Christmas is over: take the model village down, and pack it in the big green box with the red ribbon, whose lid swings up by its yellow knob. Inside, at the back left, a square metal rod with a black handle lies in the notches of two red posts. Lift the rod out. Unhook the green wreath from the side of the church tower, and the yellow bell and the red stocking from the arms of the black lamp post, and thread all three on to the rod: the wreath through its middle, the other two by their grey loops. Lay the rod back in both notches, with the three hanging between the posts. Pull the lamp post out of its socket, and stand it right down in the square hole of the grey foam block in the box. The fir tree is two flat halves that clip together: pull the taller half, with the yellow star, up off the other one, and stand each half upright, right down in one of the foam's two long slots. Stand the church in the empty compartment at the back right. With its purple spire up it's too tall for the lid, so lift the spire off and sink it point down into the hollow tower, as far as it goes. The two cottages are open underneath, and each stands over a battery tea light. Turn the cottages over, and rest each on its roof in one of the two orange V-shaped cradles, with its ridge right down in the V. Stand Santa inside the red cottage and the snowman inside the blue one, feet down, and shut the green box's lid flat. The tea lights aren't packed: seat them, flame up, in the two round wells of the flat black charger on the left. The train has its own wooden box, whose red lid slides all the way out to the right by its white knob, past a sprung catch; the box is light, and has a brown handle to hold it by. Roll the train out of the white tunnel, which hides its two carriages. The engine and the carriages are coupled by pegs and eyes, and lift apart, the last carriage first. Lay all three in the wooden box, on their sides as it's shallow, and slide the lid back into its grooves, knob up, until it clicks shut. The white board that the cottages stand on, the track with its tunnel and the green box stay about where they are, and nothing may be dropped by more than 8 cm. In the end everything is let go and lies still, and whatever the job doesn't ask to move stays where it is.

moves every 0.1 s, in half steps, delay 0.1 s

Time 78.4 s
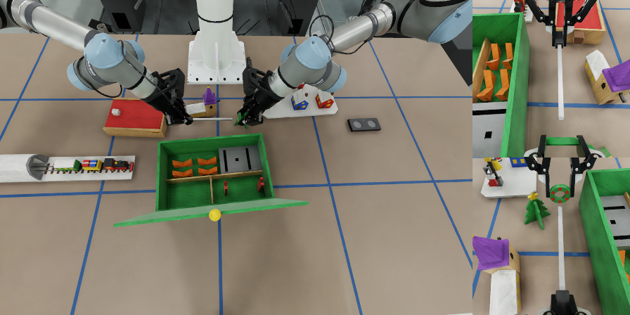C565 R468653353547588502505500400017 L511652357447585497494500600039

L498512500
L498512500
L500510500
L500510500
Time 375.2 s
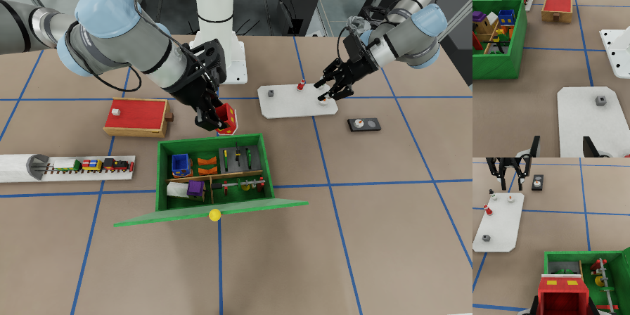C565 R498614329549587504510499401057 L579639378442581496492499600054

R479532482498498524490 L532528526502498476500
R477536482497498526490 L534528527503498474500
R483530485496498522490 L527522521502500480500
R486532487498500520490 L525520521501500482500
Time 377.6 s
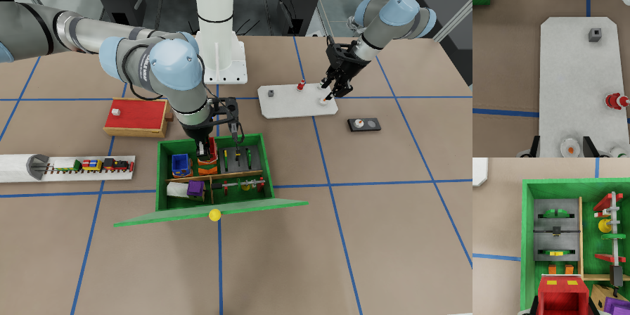C565 R485641320506600500512500401057 L595654391482598499490499599054

R495528495500498510490 L521516516501500486500
R495524495500500510490 L519514516503500486500
R497522495501500508490 L518514513502500488500
R496520497499500508490 L516512513502500488500
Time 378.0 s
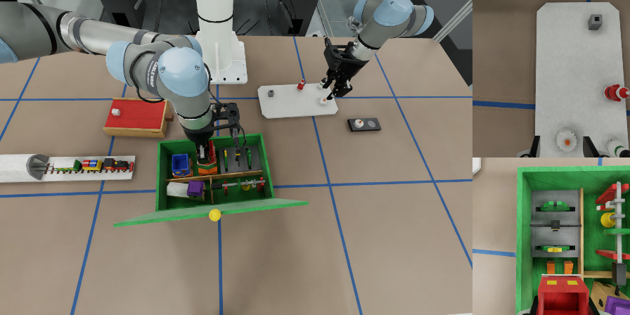C565 R484644319502600500512500401057 L598655393488599499489500599054

R498516498 L512508510501500492500
R500510500 L510508510501500492500
R502506500 L511508508501500492500
R502504500 L509508508499500492500
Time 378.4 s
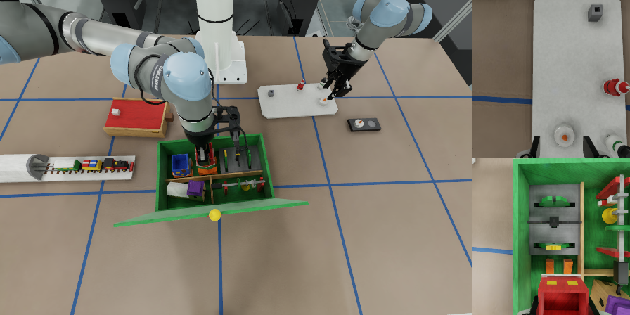C565 R484645318500600500512500401057 L599657394491600500489499599054

L509508508499500492500
L509506508499500494500
L509506508
L509506508501500494500
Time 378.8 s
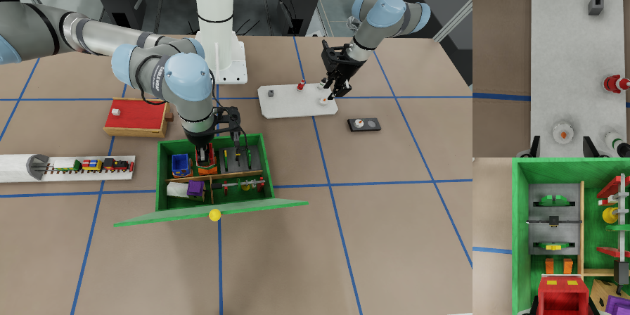C565 R484646318500600500512500401057 L600657395494600499489500599054

L507504507
L507504505
L507504505501500494500
L505504505
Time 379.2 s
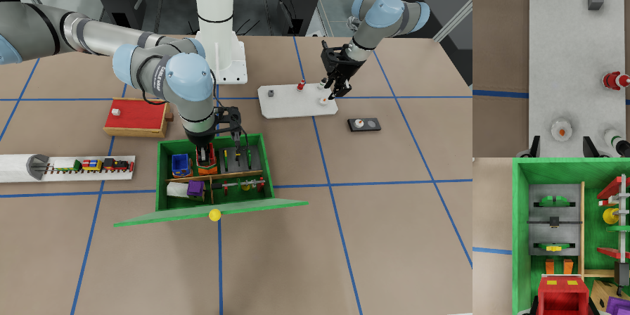C565 R484646318500600500513500401057 L601658396496600500489500599054

L505504505
L505504505501500496500
L505504505
L505504505501498496500
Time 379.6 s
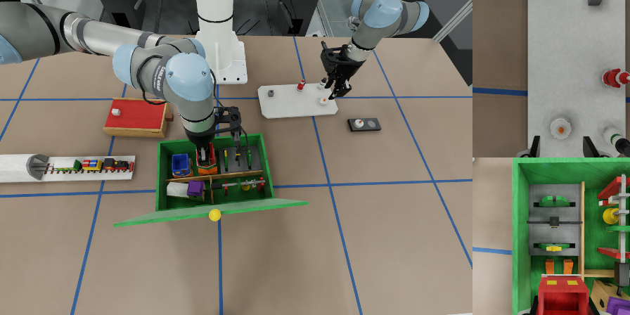C565 R484646318500600500513500401057 L602659396498600500489500599054

L505504505501498494500
L505504505
L503502505
L500502502
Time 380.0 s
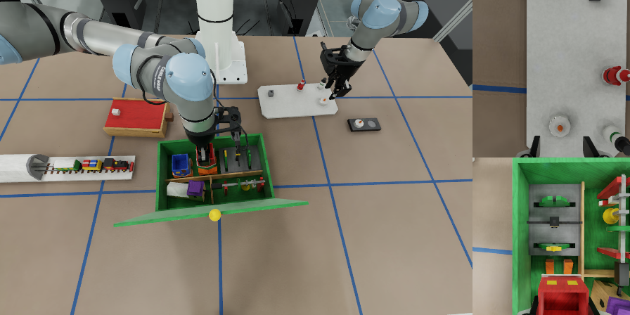C565 R484646318500600500513500401057 L603659397500600500489500599054

hold
hold
hold
hold
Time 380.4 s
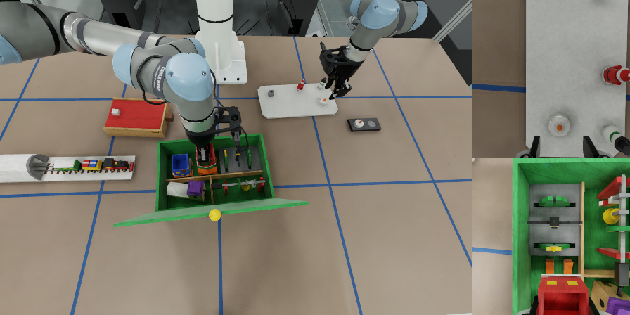C565 R484646318500600500513500401057 L602659397501600500488500599054

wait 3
R500512500
R500522500
R500532500
R500538500502500498490
R500532502
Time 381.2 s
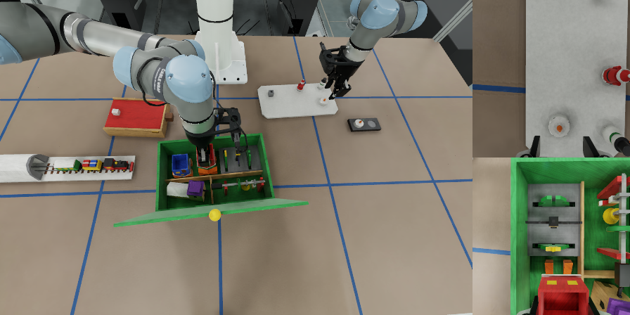C565 R484648318500600499513499401057 L602659397501600501489500599054

R500532502
R499530504
R499530504
R500530502
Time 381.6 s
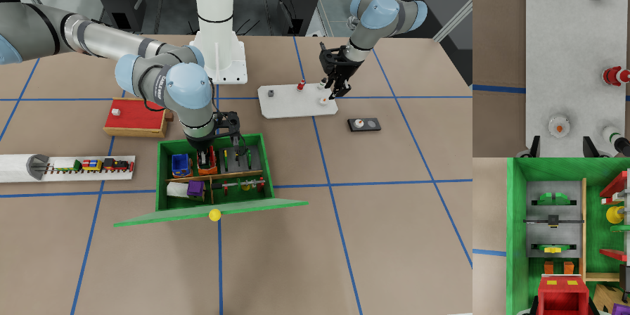C565 R484651318501600500513500401057 L602659397500600500489500599054

R500528502
R500528502
R500524502
R500524502
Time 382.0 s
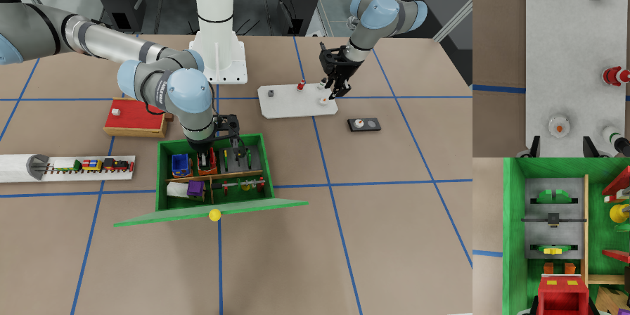C565 R484654318501600500513500401057 L602659397500600500489500599054

R502522502
R502520502
R500518502
R500516502
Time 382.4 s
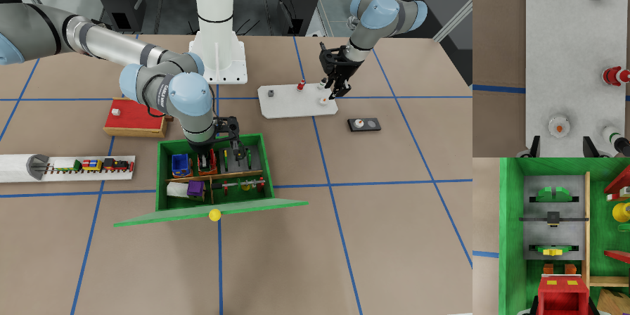C565 R484656318501600500513500401057 L602659397500600500489500599054

R500514502
R500514502
R500514502
R500514502
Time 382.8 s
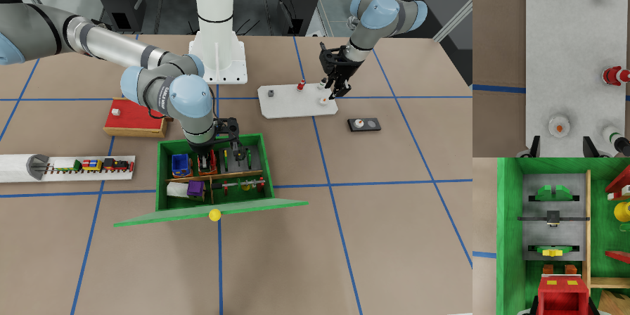C565 R484657318501600500513500401057 L602659397500600500489500599054

R500514502
R499514504
R499512504
R499512504
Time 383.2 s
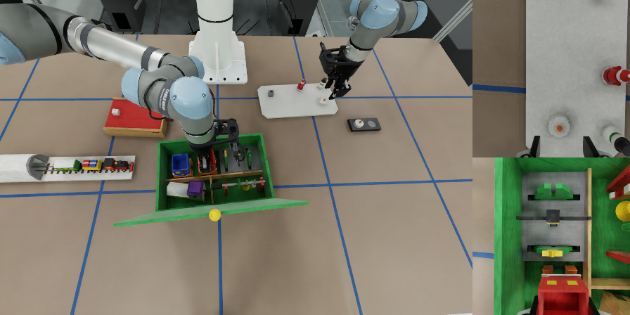C565 R484658318501600500513500401057 L602659397501600500489500599054

R500512502
R500512502
R500512502
R500510502
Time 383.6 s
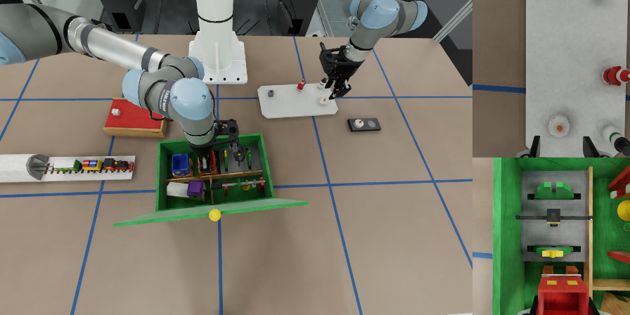C565 R484659318501600500513500401057 L602659397501600501489500599054

R500508502
R500508502
R500506502
R500506502
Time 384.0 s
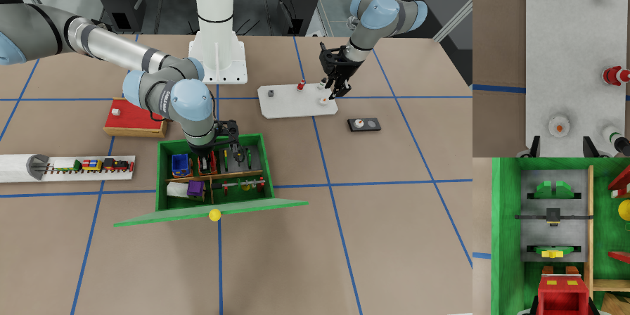C565 R484660318501600500513500401057 L602659397501600501489500599054

R500504502
hold
hold
hold
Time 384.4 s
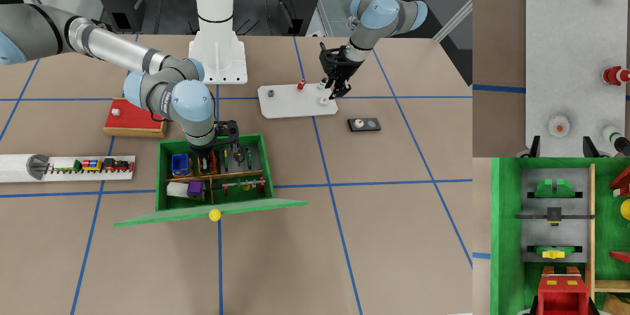C565 R484661318501600500513500401057 L602659397501600501488500599054

hold
L500510500
L500518500
L500526500
L498530500
L496526501
L496526501
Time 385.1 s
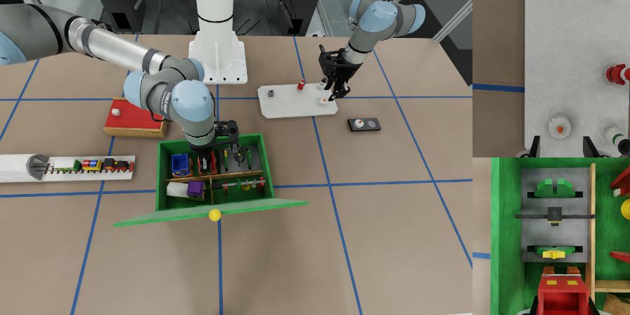C565 R484661318501600500513500401057 L603662397501600501488500599054

L496524501
L496524499
L496522499
L496520499
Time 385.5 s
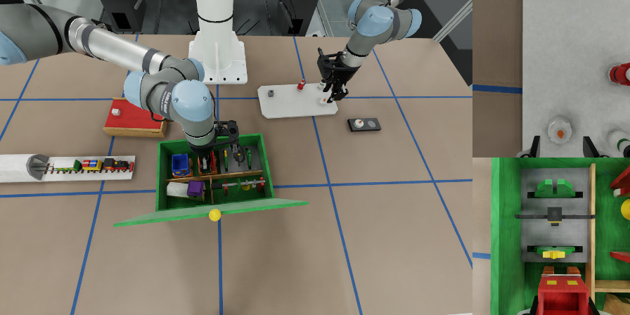C565 R484660318501600500513500401057 L603665397501600501488500599054

L496518499
L496516501
L496516501
L496514501
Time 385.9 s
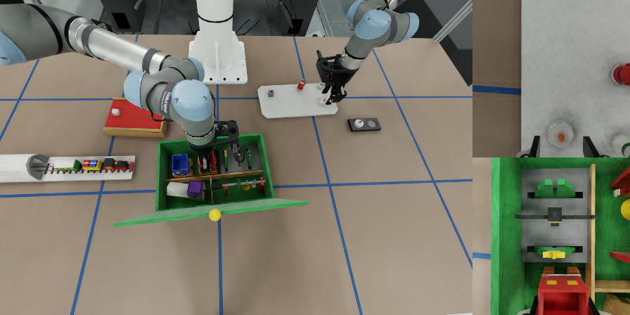C565 R484660319501600500513500401057 L603667397501600501488500599054

L498512500
L498512500
L498510500
L496510499
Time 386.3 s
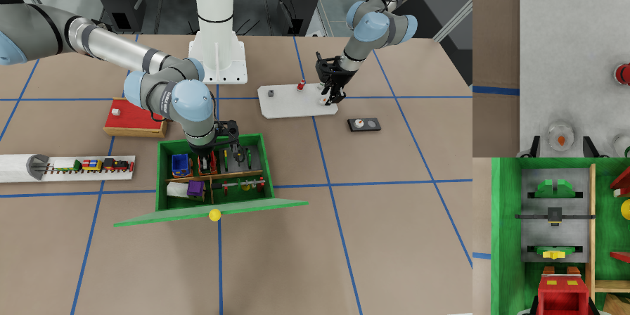C565 R484660319501600500513500401057 L603669397501600501488500599054

L496508501
L496508501
L496508501
L496508499
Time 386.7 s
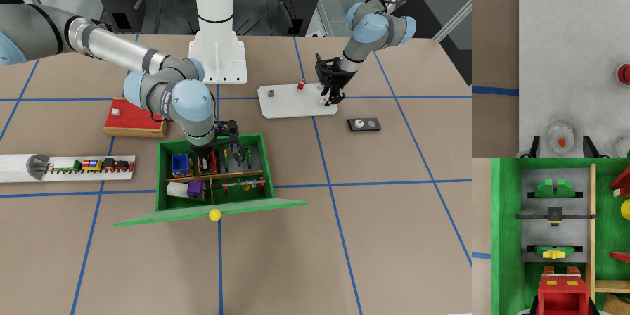C565 R484660318501600500513500401057 L603670397501600501488500599054

L496508499
L496508499
L496508499
L496508501
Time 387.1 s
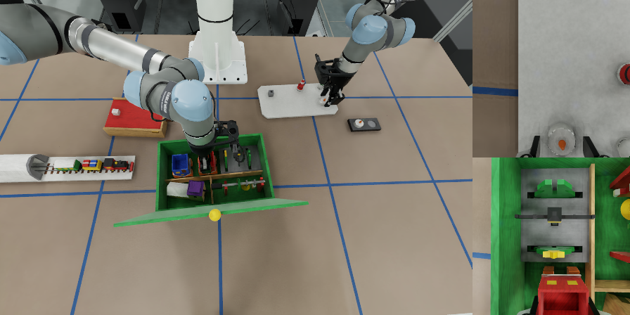C565 R484660318501600500513500401057 L603671397501600501488500599054

L496508501
L496506501
L496504499
L496502499500502502460
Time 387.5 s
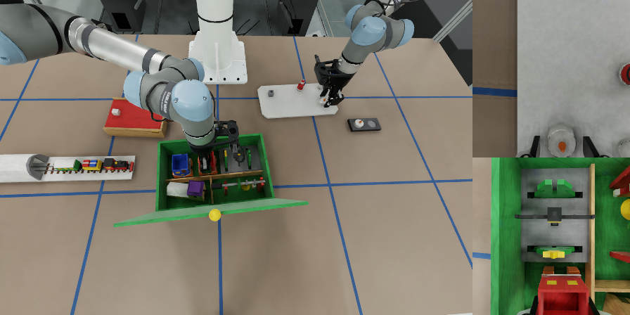C565 R484660318501600500513500401057 L603672397501600501488500599054

L496500499500502502460
L498500500500502502460
hold
L500500502500500500460
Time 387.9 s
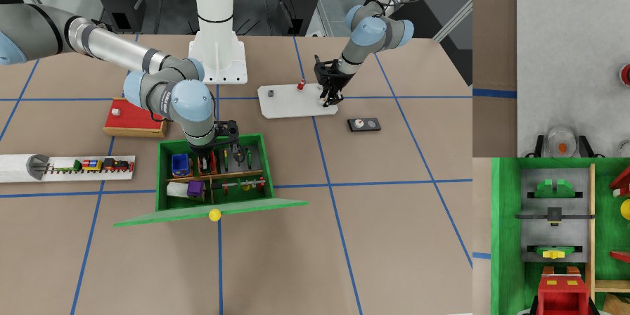C565 R484660318501600500513500401057 L602672397500600500489500599034

L500500502500500500466
L502500502500500500466
L502500500500500500466
hold
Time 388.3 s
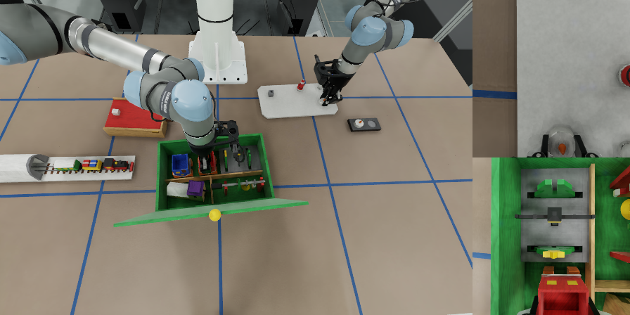C565 R484660318501600500513500401057 L602672397500600500489500599034

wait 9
R500500500500500500514
R500500500500500500508
R500500500500500500508
R500500500500500500508
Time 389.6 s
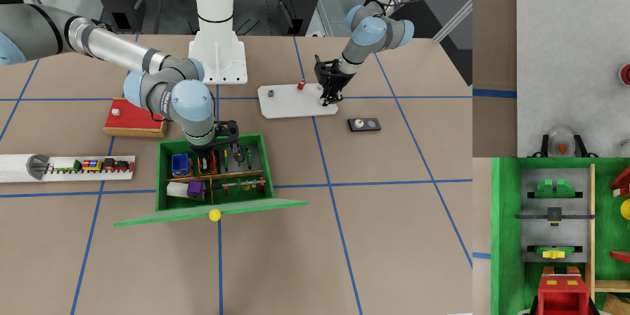C565 R484660318501600500513500401059 L603672397500600500489500599033

R500500500500500500505
hold
hold
hold
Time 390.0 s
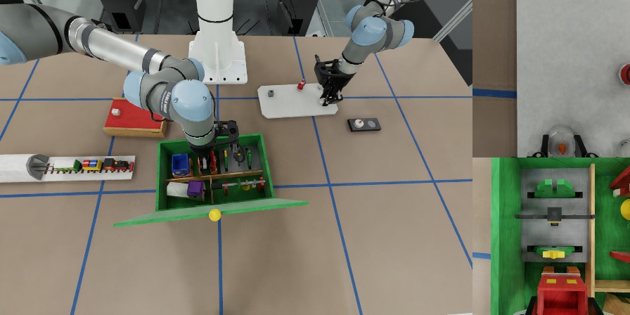C565 R484660318501600500513500401064 L603672397500600500489500599033

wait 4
R500470500 L500478500
R500440500 L502456498
R491400504500500500473 L529432485
R482370511498502498473 L556416472
R473390515499502496473 L561426468
R464420520 L558440470
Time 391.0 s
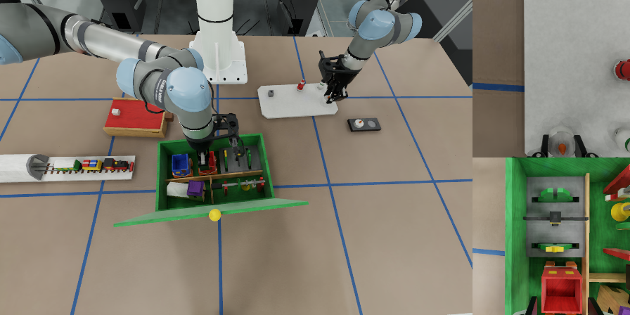C565 R483649319501600500512500401051 L606664394500600500489500599033

R457454523501502496487 L547456474
R457476525 L540466479
R457488525501502496500 L536472480
R457494525 L536474482
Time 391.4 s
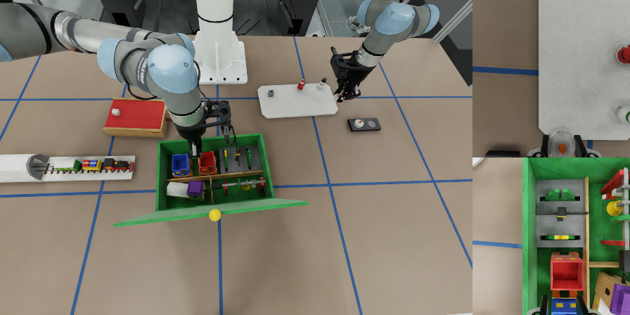C565 R478643322503600500512500401037 L612659391500600500489500599033

R455496524501502494500 L536476482
R457496523499502494500 L534476482
R457496523499502494500 L534480482
R457496523499502494500 L536484482
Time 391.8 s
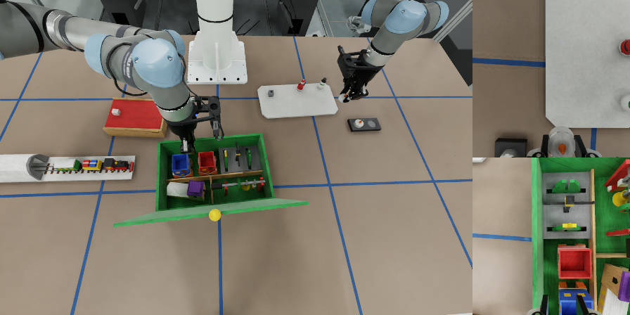C565 R473643325505600500511500401037 L616656389500600500489500599033

R457498523 L536488480
R457498523501502494500 L540492481
R457498523 L540494481
R457498525 L540494481
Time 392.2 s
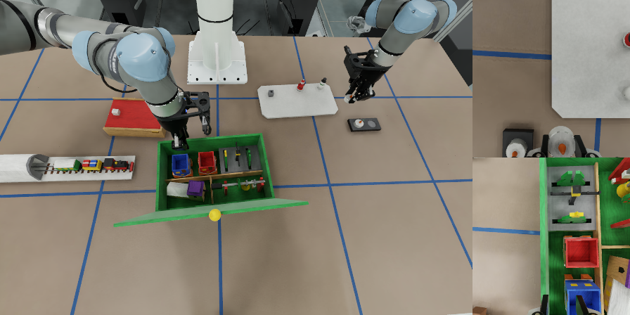C565 R467643327507600500510500401037 L620655387500600500489500599033

R457498525501502494500 L540494481
R457498523 L538494481
R457496523499502494500 L538496481
R457496523 L538498481
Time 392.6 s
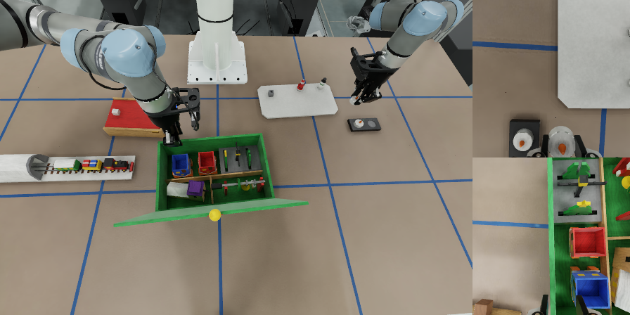C565 R462643330508600501510500400037 L625654384500600500489500599033

R457496523499502494500 L538500481
R457498525 L539500479
R457498525 L539502479
R457498525501502496500 L539502479
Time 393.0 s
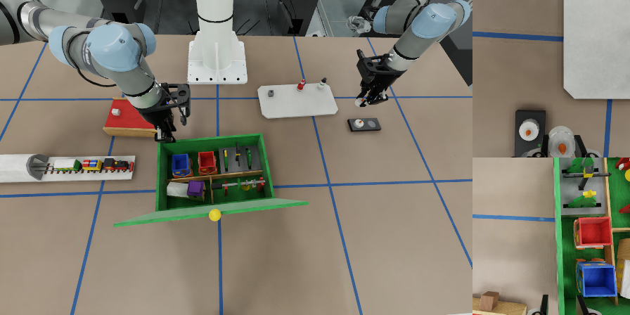C565 R457643333511599500509499400037 L630654382500600500489500599033

R457498525501502494500 L537502478
R459498523501502494500 L537502478
R459496523501502494500 L536504480
R459496523 L536506480
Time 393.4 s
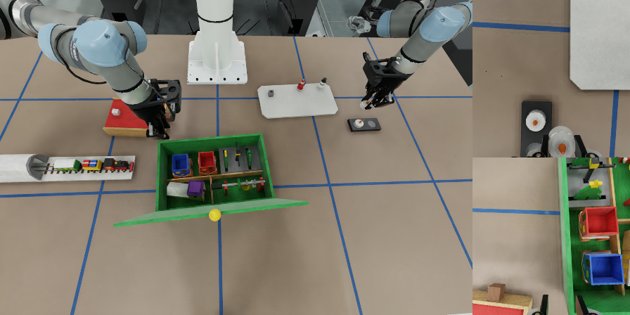C565 R452643336512599501508500400037 L634654379500600500489500599033

R459496523501502496500 L536508480
R457496523499502496500 L534508480
R457498523499502494500 L534508480
R457498525499502494500 L534508480
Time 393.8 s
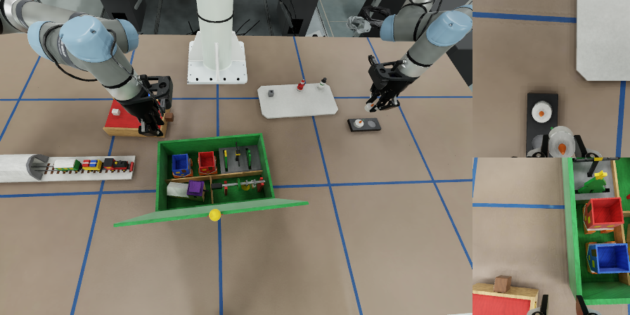C565 R446643338514599500507499400037 L639655377500600500489500599033

R457498525501502494500 L536508480
R459496525 L534508480
R459496523501502494500 L532508481
R459496523 L528508483
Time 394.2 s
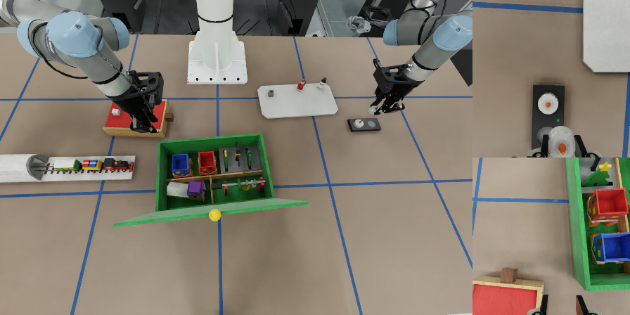C565 R441643341516599501507500400037 L643657375500600500489500599033

R459498523 L525508484
R457498523499502494500 L523508486
R457498525 L523508486
R457498525499502494500 L521508488
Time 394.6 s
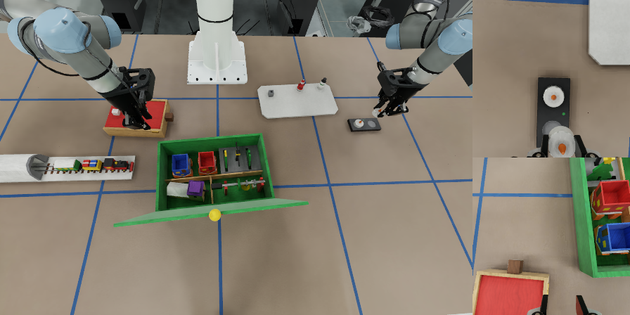C565 R436643344518598500506499400037 L646658373500600500489500599033

R457498525 L521508488
R459498523501502494500 L521506488
R459498523 L516504491
R459500523 L509502494
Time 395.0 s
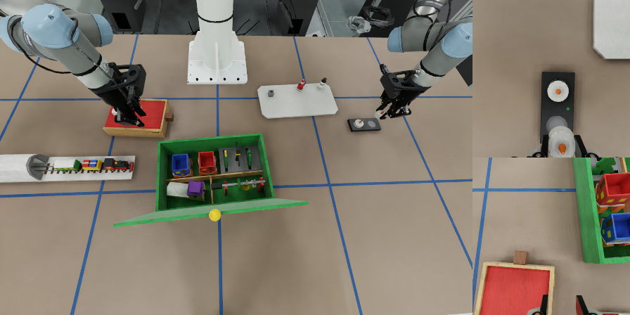C565 R431643347520598500505499400037 L649658372500600500489500599033

R459500523501502496500 L505502497
R459500523501502494500
R459502525499502494500
R459502525499502494500
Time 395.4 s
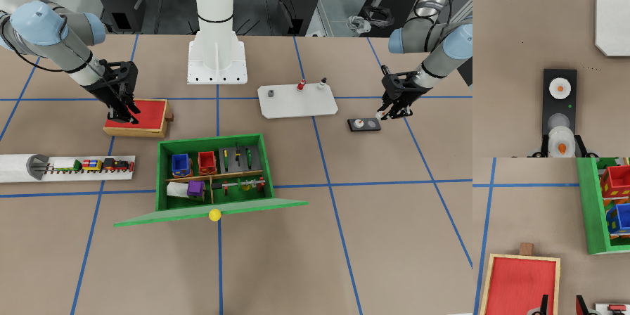C565 R426644349522598501505500400037 L649659371500600500489500599033

R459502525499502494500
R459502525
R459504525501502496500
R461504525
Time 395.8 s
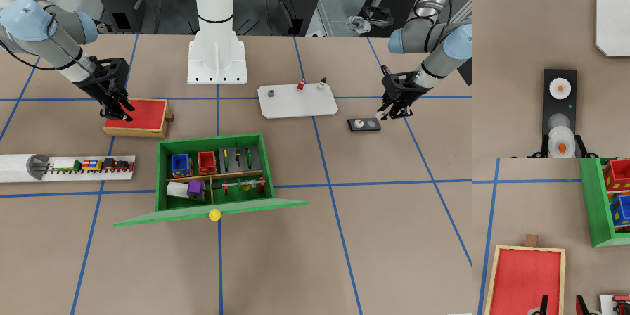C565 R420644352524597500504499400037 L649659371500600500489500599033

R461506525501502496500
R461506525501502494500
R461508525501502494500
R459508525501502494500
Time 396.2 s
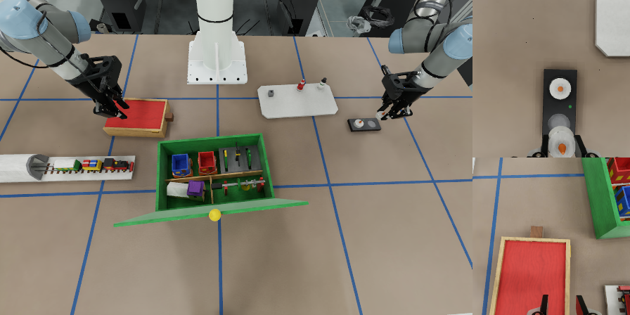C565 R415645354526597500503499400037 L649659371500600500489500599033

R458508527
R461508525501502494500
R461508525
R461510525
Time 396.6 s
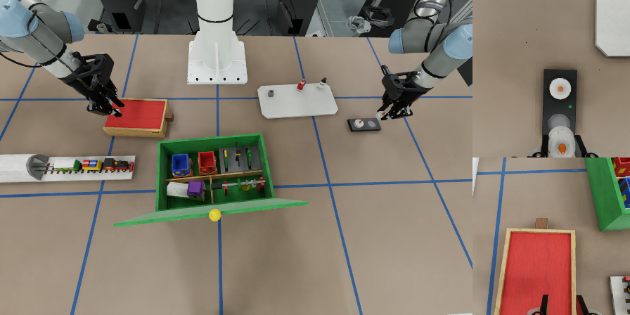C565 R410646357528596500502499400037 L649659371500600500489500599033

R461510525501502496500
R459512525501502496500
R461514525
R461514523501502496500
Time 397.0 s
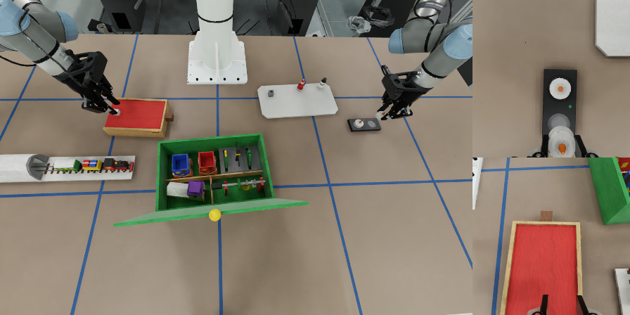C565 R405647360529596500501500400037 L649659371500600500489500599033

R463512522
R468512521501500496500
R470510519
R477508514
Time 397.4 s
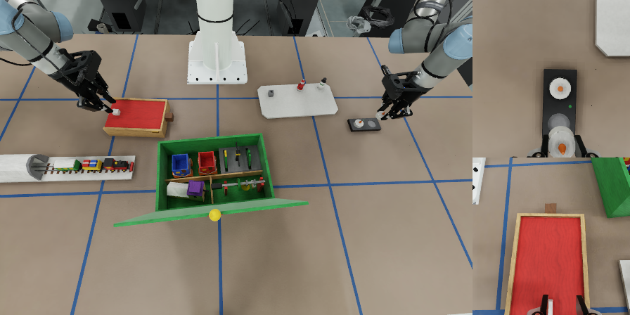C565 R401649362531595500501500400037 L649659371500600500489500599033

R479508514501500496500
R479508512
R481508513
R482506511
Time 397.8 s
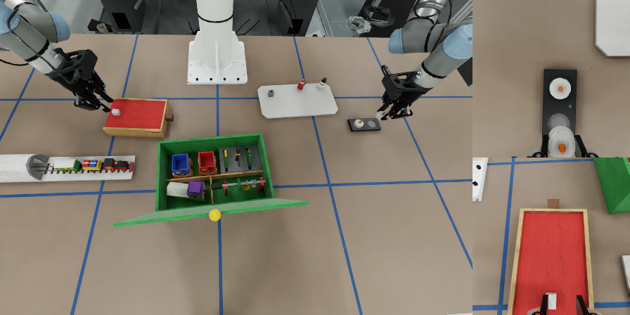C565 R399649364532595500501500400037 L649659371500600500489500599033

R484506511
R486506512500502498500
R486506510
R488506510
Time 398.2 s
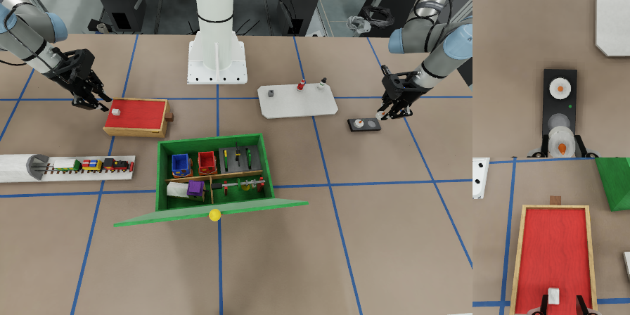C565 R397650365533595500500500400037 L649659371500600500489500599033

R488506508
R491504506
R491504506
R491504506
